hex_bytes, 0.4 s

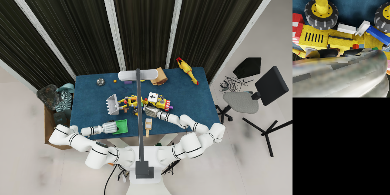R 37 1225 547, 5 71 70, -100 6 2, 13, tips -5 93 116, -20 107 145, -18 82 83, -33 77 73, -53 77 67. L -273 1328 410, -4 97 26, 99 0 14, 20, tips -5 95 134, 14 113 158, 19 77 104, 39 77 99, 54 76 80. Camera 1356, 0 89 45, 100 0 0

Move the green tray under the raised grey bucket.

800800800800800800CC28008008008008008008008008008008008008008008007FB80A88C800800800BAA800800800800800800800800800800800800800800800
